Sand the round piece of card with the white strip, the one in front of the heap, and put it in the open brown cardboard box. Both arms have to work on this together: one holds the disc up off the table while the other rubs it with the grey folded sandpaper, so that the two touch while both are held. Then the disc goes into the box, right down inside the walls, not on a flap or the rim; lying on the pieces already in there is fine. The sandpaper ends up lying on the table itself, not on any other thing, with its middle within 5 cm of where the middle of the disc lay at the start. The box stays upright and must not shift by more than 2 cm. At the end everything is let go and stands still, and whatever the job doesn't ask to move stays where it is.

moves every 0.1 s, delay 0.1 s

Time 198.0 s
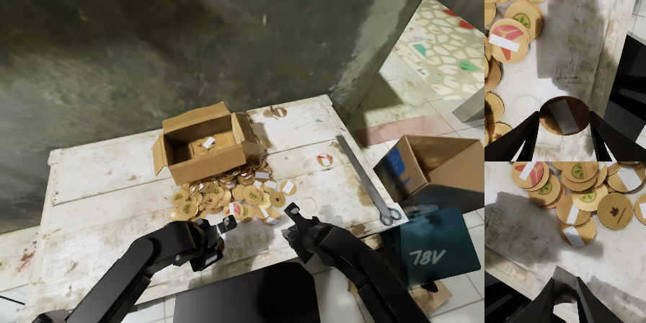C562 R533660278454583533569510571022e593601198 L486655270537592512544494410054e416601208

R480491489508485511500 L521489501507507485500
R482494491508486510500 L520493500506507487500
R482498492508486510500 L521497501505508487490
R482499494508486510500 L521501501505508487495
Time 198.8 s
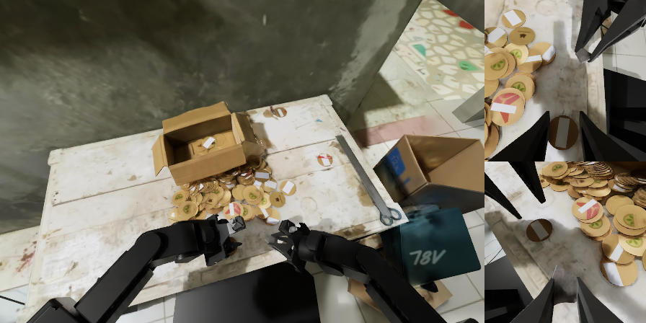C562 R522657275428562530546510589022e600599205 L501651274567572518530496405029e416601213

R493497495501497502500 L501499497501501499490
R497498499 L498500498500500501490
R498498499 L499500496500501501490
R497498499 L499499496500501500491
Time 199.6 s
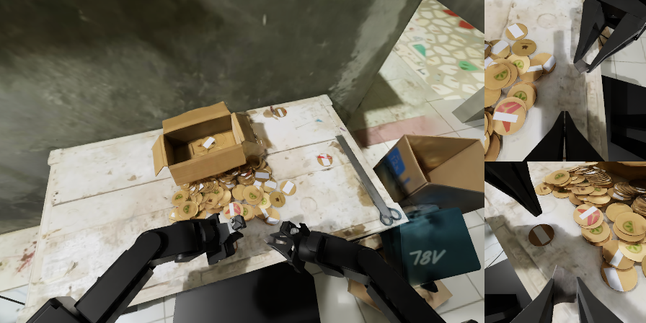C562 R521657273426561529543510590022e600599204 L502650275568571518529497404000e416601213

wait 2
R507499500 L495500498497498506540
R515499500 L490502498494495513540
R522500500 L491501498494493514540
R525501501 L495501499494493513540
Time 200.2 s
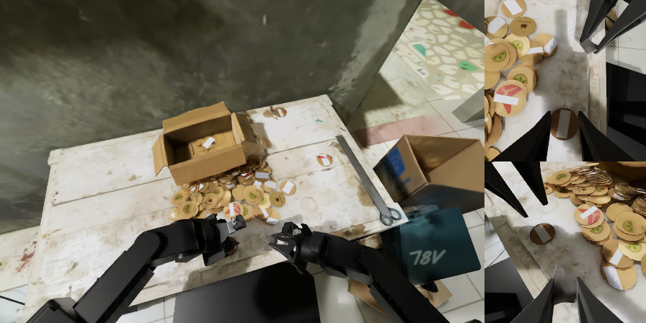C562 R524657273425560528542510590022e603598205 L496653273552584516535496406042e417602213

R524501501 L499502500494493513533
R524502499 L498504501494492513518
R517502498 L503501501497495506505
R510503498 L502503501497496507500
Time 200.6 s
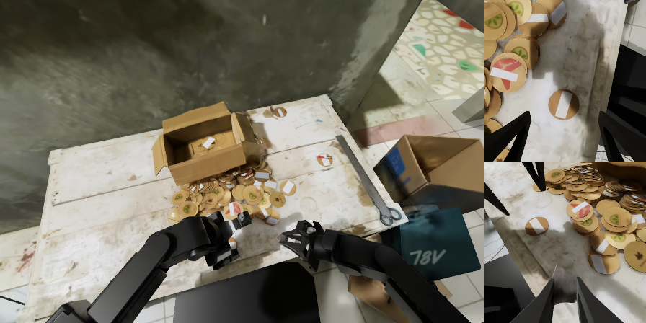C562 R531656274426560529542508590022e607595205 L494655273536593512543495410073e423604212

R503503497 L496508500494494513500
R503503497 L502508500494494512500
R503503497 L503509500495495511500
R503503498 L501511500495496510500
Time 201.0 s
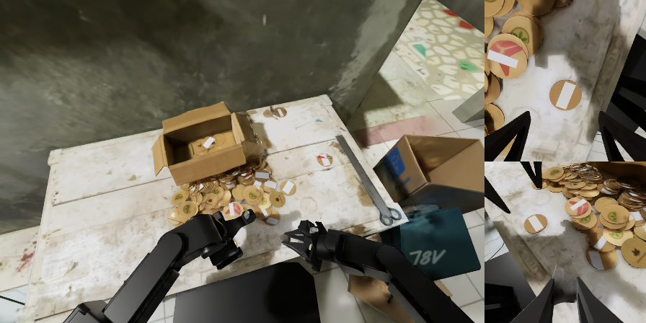C562 R531656274426560529542509590022e608595205 L492658272516598507551498414073e429606212

R503502498 L502510502495496509500
R502502499 L502510502495496509500
L503509501495496509500
L503508500496497506500
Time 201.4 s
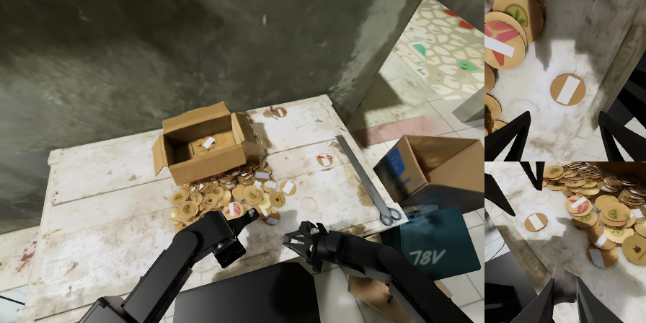C562 R531657273426560529542509590022e608595204 L490660272504600503556500417073e433608213

L505505501
L502504501
L502503502
L502502502
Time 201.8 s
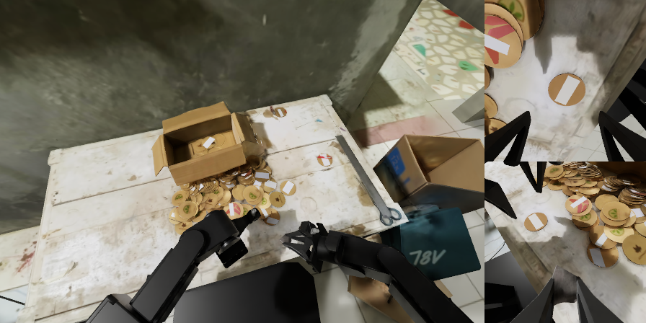C562 R531657273426561529543509590022e608595204 L491661272501600500557500418073e436609214

L502502502
L502502502
L502501502
hold
hold
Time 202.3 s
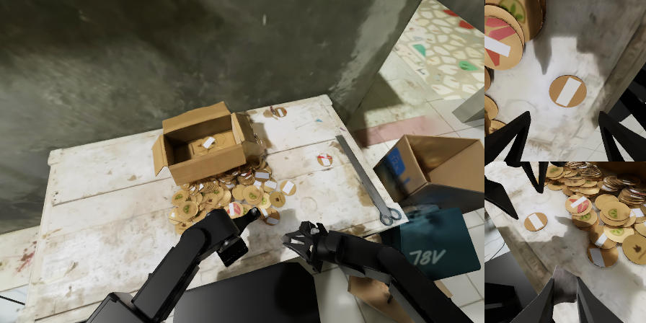C562 R531657273426561529543509590022e608595204 L491662272501600500557500418073e436609214

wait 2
L502508498
L503515497
L503517495
L501514496
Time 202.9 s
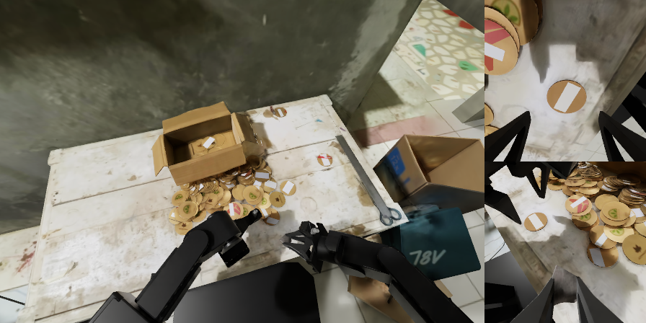C562 R531657273426561529543509590022e608595204 L492665272501600500557500418073e437609215

L500511498
L500510499
L500509500
L500508500
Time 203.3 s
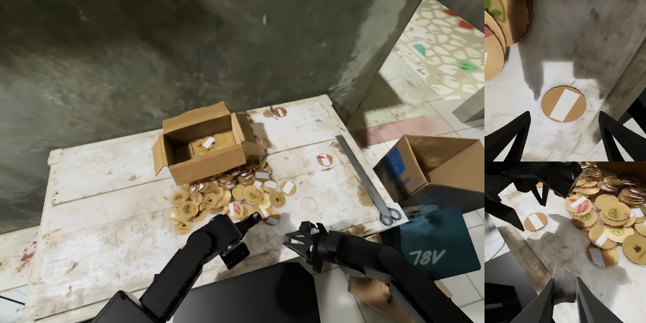C562 R531657273426561529543509590022e608595204 L492669271500600500557500418073e437609215

L500508500
L500507500
L500504500
hold
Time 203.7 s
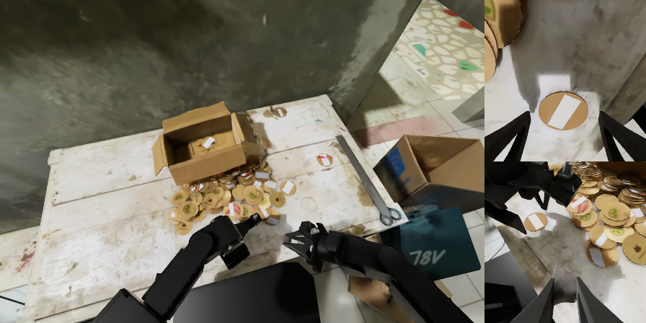C562 R531657273426561529543509590022e608595204 L492672271500600499557499418073e438609215

hold
hold
L500501501501500500495
L501502502501500500495
L501503500
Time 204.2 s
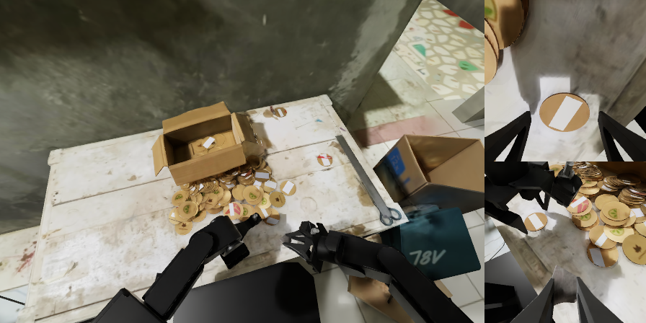C562 R531657273426561529543509590022e608595204 L492672272500600500557500418071e438609216

L500503500
L500502500
L500502500
hold
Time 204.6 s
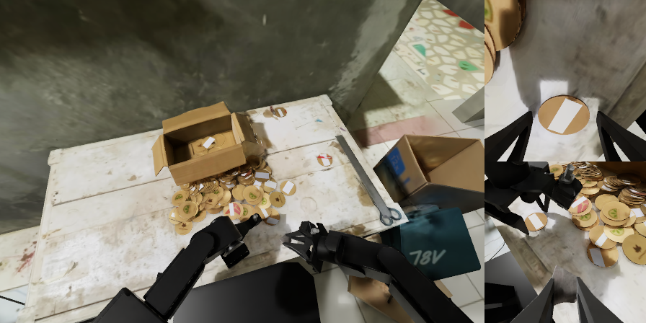C562 R531657273426561529543509590022e608595204 L492673272500600500557500418069e438609216

hold
hold
hold
L500501500
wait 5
L500501500499500500495
L499501500499500500495
L499501500500500500490
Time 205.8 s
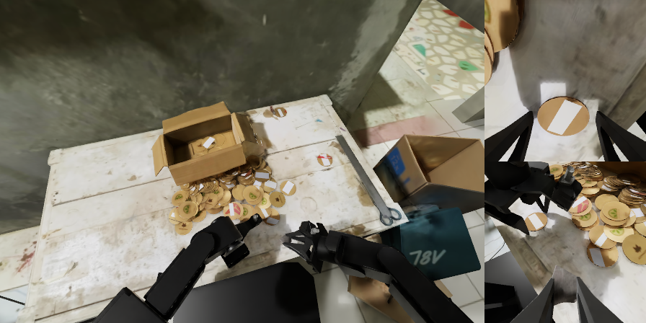C562 R531657273426561529543509590022e608595204 L493673272500600500557500418066e438609216

L498501500500500501490
L498501499499500501490
L498501499500500500490
L498501499500500500490
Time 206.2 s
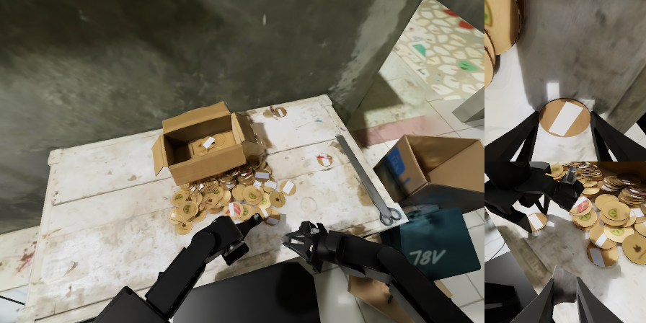C562 R531657273426561529543509590022e608595204 L493673272500600500557500418055e438609216

L498501499500500500490
L498501499500500500495
L498501499500500500495
R499497500 L498491499500500500495
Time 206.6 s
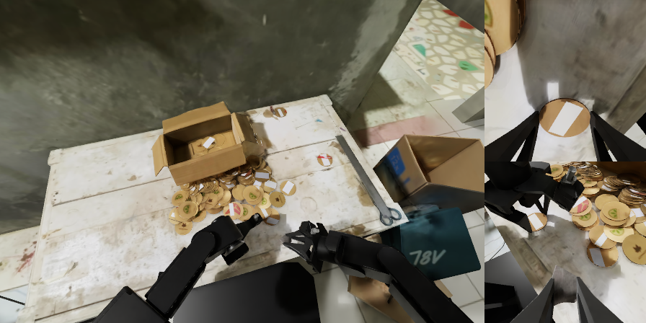C562 R531657273426561529543509590022e608595204 L493673272500600500557500418054e438609216

R499494501 L499481499500500499505
R495493502502497502500 L504473503504503491500
R492494503504495504500 L505470504508506484500
R491498504504494503500 L498472502509506484500
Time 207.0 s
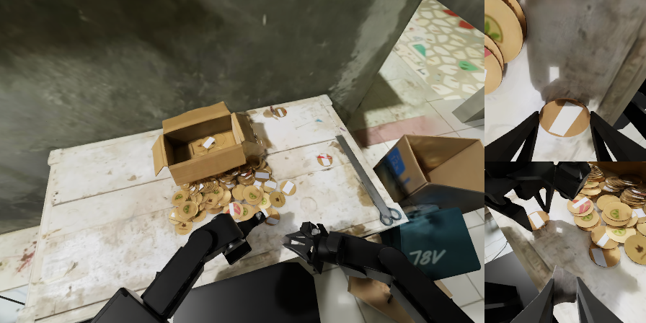C562 R531656273424559528541510591022e608594205 L496667272509600502554497416054e436609216

R491500505503494503500 L499473502508506484500
R492502505503495503500 L507473503508506483500
R492504504503495503500 L509474505509506483500
R491503503503495503500 L511478503508506484500
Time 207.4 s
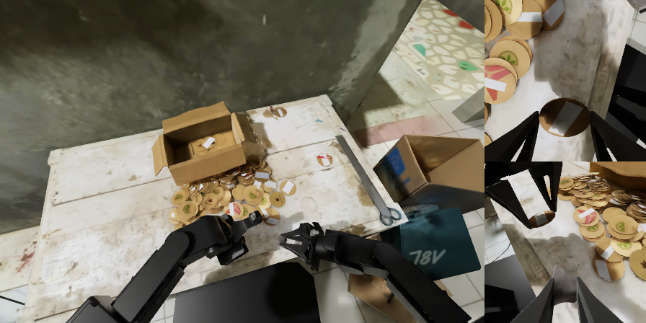C562 R527656273419553524533508594022e608595209 L500657273537592511543494410054e427606214

R491503504504495503500 L513482502507506484500
R491502503504495503500 L516486502507506484500
R491502503502495502500 L515491503507506486500
R492501503502496502500 L509496502504504492500
